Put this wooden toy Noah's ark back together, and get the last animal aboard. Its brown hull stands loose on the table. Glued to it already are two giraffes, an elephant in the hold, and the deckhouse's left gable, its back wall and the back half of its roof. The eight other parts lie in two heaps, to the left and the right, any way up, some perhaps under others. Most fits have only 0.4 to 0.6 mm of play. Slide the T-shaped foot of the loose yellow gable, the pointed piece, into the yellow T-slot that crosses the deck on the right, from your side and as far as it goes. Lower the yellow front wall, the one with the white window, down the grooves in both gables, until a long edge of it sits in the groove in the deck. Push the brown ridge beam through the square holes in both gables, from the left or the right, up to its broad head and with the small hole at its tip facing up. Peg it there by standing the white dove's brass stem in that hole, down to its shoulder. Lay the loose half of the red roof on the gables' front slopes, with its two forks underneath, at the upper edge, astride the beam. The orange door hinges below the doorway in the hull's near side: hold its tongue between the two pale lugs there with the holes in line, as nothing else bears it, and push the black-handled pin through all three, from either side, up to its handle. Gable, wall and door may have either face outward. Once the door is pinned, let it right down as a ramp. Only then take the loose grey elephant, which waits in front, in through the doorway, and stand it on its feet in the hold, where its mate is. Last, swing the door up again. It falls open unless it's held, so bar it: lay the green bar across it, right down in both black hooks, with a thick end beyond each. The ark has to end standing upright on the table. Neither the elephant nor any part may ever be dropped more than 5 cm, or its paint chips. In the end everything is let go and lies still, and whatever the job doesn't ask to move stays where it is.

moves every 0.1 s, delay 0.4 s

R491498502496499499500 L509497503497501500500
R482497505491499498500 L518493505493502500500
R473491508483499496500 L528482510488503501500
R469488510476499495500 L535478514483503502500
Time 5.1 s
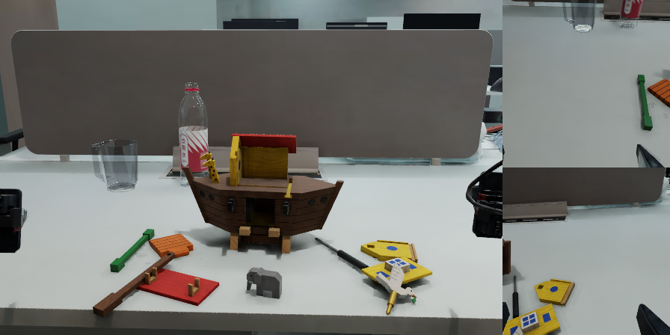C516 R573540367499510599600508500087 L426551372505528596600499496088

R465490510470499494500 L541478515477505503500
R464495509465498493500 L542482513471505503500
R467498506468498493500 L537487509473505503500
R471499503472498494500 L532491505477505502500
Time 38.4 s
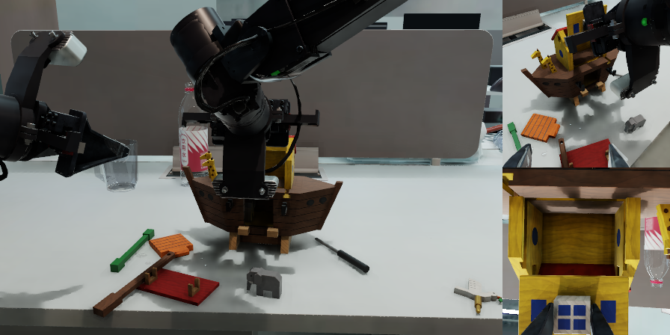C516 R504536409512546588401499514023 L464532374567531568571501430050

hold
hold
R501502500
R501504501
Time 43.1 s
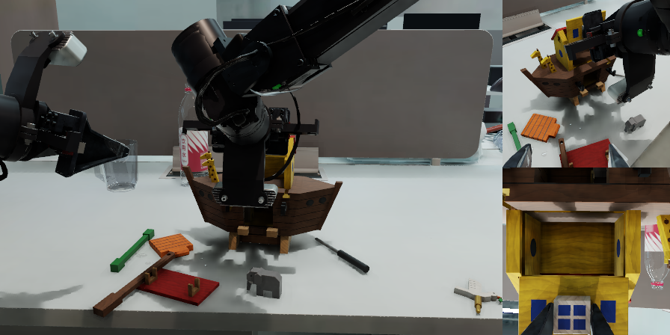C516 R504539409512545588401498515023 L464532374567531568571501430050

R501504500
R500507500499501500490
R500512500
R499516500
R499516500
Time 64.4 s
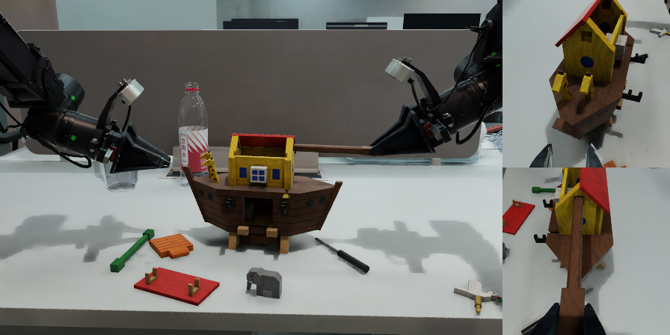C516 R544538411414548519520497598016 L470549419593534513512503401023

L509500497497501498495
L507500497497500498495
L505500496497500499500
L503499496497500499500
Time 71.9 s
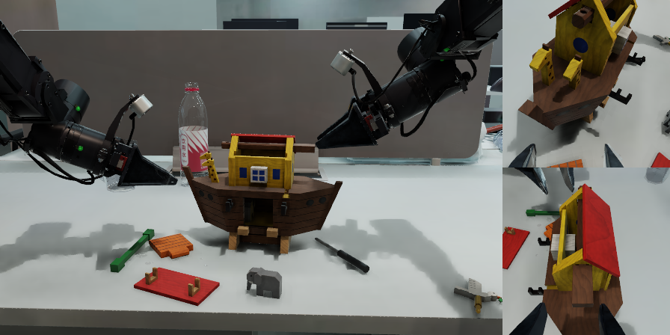C516 R527534412415548523524497597036 L473555412589541520531478408047

R517490460504527507507 L494512491472456506506
R517490461503527507505 L493514488471456506500
R516493467502523506500 L493513487471456507500
R515495472501519505500 L493511485472456507500
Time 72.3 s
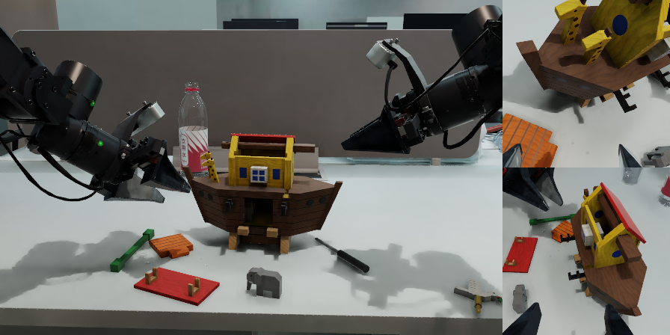C516 R533531393421541545548497588044 L475557405569559543571456446066

R512498478500514503500 L492514483472456508500
R510501481498510502500 L491517480471456508500
R508504487498507501500 L492517479472457508500
R507504491498505500500 L492516477473458509500
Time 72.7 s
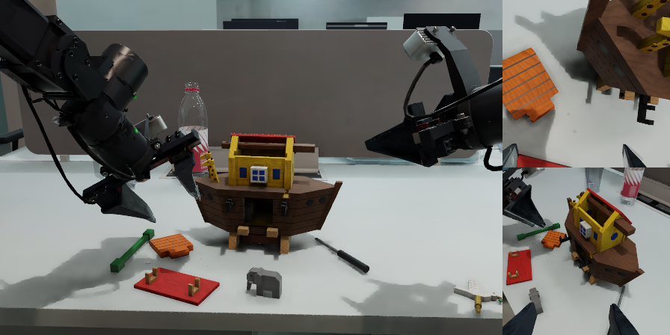C516 R538526376434531569571497570049 L476560400540580545588453505069

R505504497498504499500 L493515478477464509500
R503504501498503499500 L492514480481469508500
R503504502 L493515485486477507500
R503503502 L495515488489483506500
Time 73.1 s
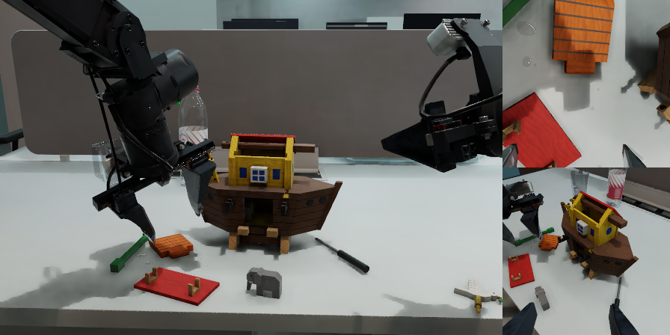C516 R541525369440528575578498563049 L478564392515596525573472562069

R503502502 L495514494494491504500
R503502502 L494513499498496504500
R502502502 L494509501501498504500
L494506502501499504500
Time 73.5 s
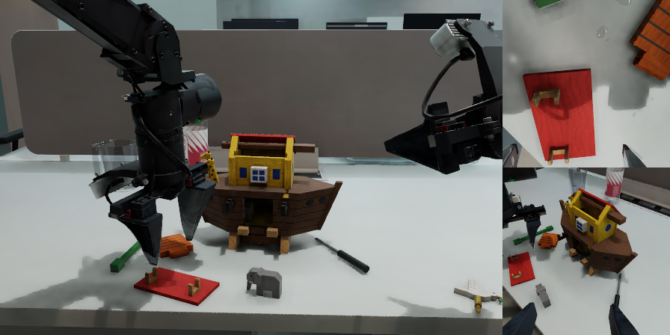C516 R541525368441529576579499562049 L477569386504600506550493586069

L494503503501499503500
L494502503501500503500
L494502503501500504500
L494502502501500504500
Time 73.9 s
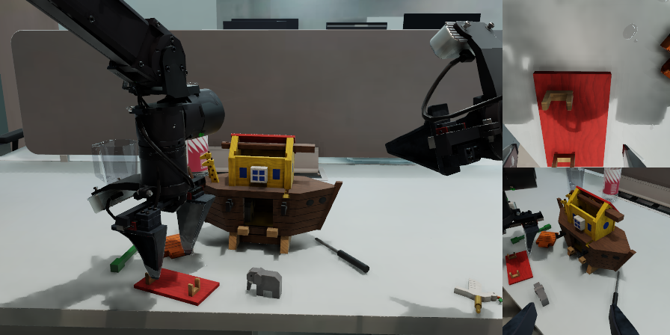C516 R542526368442530576579499561049 L477573384502600500544499590069

L495502502501500503500
L496501501
L497501500
hold
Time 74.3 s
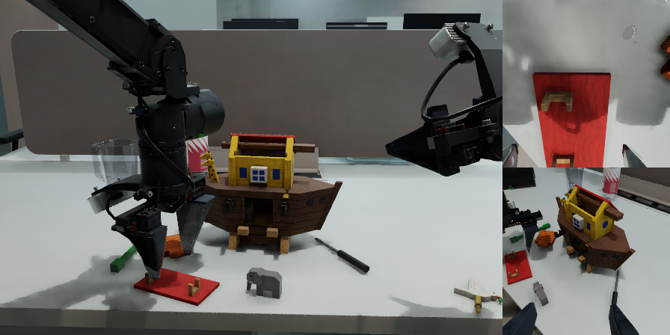C516 R542526368443530576580499560049 L477573384502600501544498590069

hold
hold
hold
L500506501
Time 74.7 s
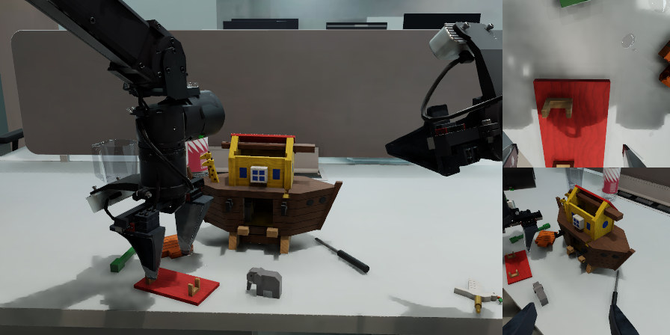C516 R542526368443530576580499560049 L476573384500600502544498590069

L500512501
L500510501
L501508502
L502507503
L501509502
L501507501
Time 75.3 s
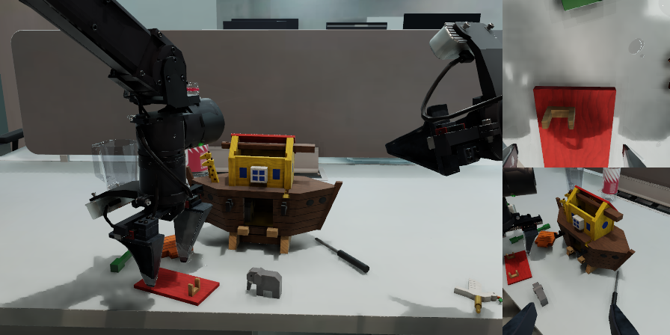C516 R542526368443530576580499560049 L476576384499600501543500590069

L501507502500500500496
L501507502
L501507502
L501504502
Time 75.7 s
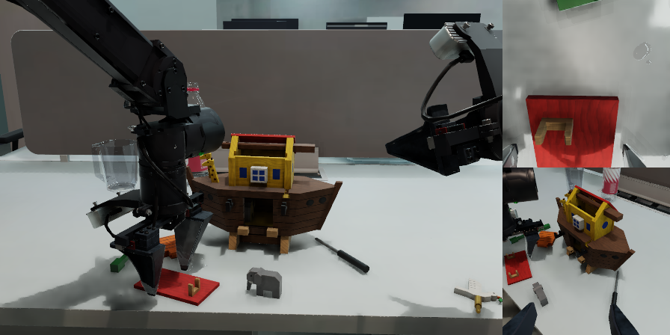C516 R542526368443530576580499560049 L476579384499600501543499590069

L501504502
L501504502
L501504502
L501504502
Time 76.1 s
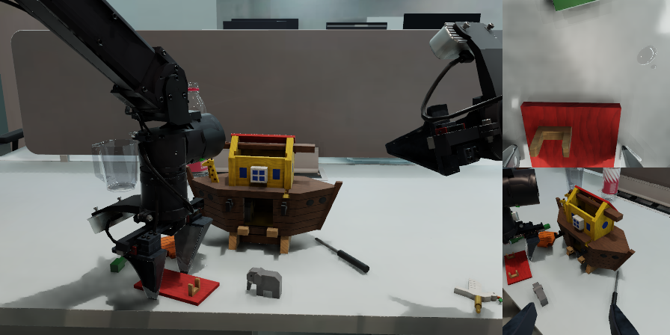C516 R542526368443530576580499560049 L476580384499600501543500590066

L501504501
L501504502
L501504502
L501503501501500499494
L501503501501500499494
L500503500500500500491
L500503500500500500493
L500503500
L500503500
L500503500
L500503500
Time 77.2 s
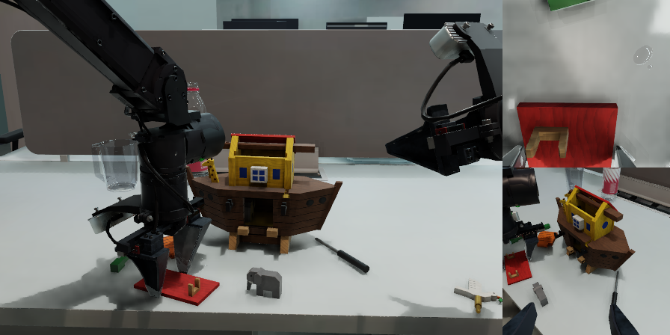C516 R542526368443530576580499560049 L476581385500600502543499590057

L500503500500500500494
L500503500500500500494
L500503500
L500503500
L500503500
L500502500500500500460
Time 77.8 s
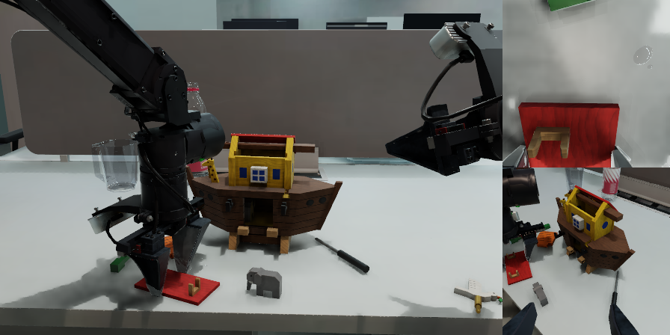C516 R542526368443530576580499560049 L476581385500600502543499590054

hold
hold
hold
hold
hold
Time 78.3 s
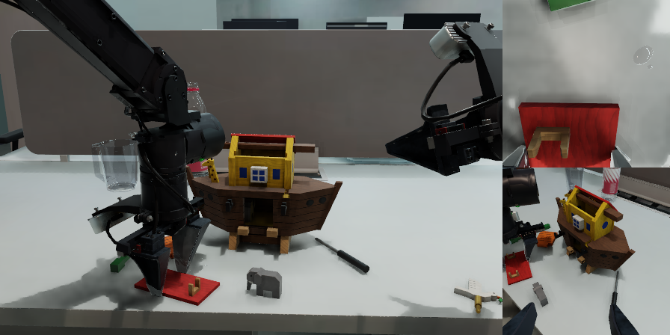C516 R542526368443530576580499560049 L476581385500600502543499590053

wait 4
R490498502500496502505 L500495500
R480496504499492504505 L501489500
R466491506499483508507 L501480500502502499490
R456487508499476512505 L502473500505504498490
R449483508499469516507 L503466501513511496490
R447482507499464518505 L505464500519518495490
R447481506499462519507 L508462502525525493490
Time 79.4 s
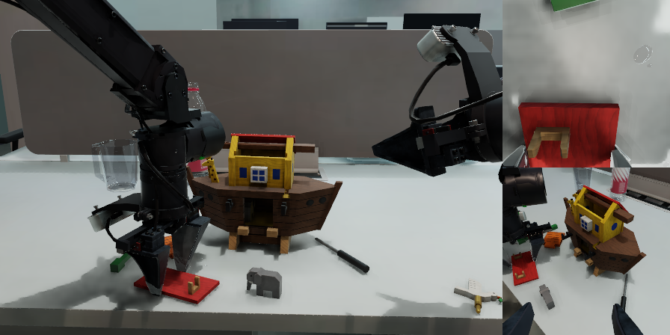C516 R537527370437530572575503566054 L476579384499600501543499590053

R449481504499463519505 L510462504530529491490
R455482502500469516507 L511462505532531491490
R461484501500475513505 L512462506534532491490
R468488499500483509500 L513463506534532490490
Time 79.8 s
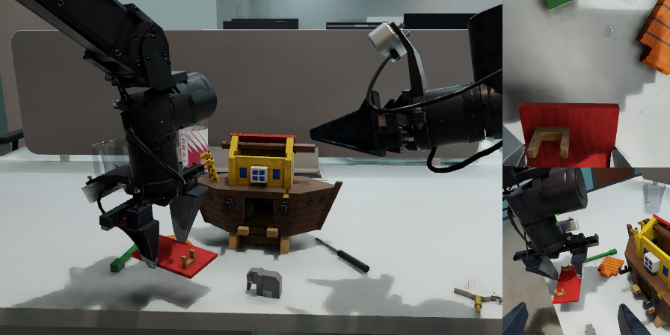C516 R519524376410517540543519588062 L476567383506598517556482581053

R474491498500489506500 L515462505534533489490
R482493498500494503500 L515461505535533489490
R487496499 L515459503535533490490
R494498499 L515458501536534490490
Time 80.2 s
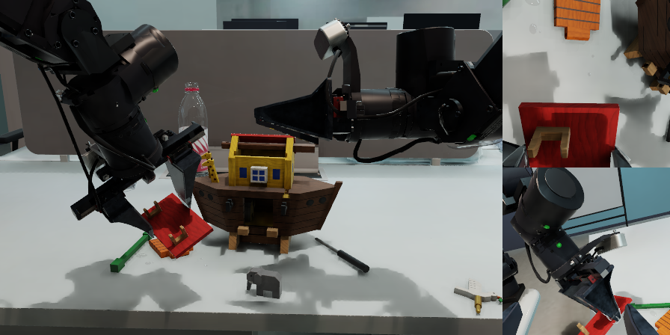C516 R502520379400499505504525597069 L478555382529584546576451542053

R497499499 L515457500536534489490
L515456498536534489490
L515454495537534489490
L514454494537534490490
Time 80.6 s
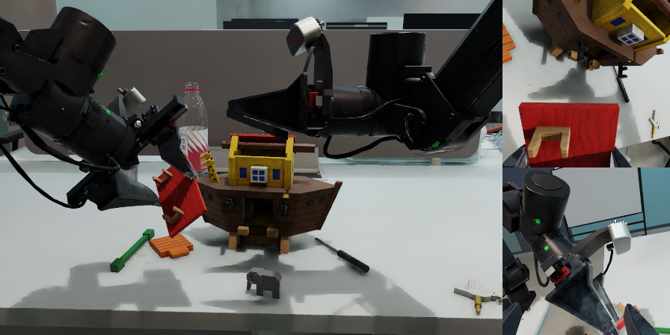C516 R495518378400495496495524597069 L481545382560558556574434489053

L512455492536533490490
L510456492531528491490
L509459491528524492490
L507466492522519494490
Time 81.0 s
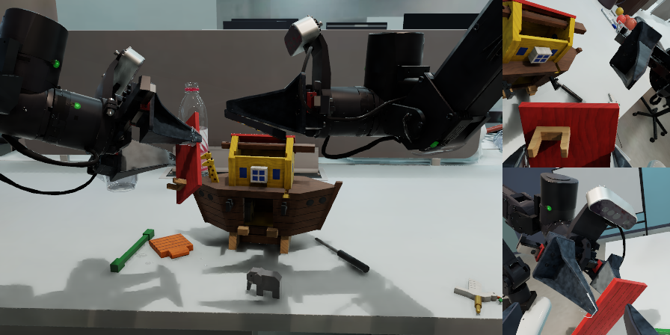C516 R495518378400495496495524597069 L485533382586528543550440438053

L505471493518515495490
L504477494513511497490
L503482495510508498490
L502488496506505498490
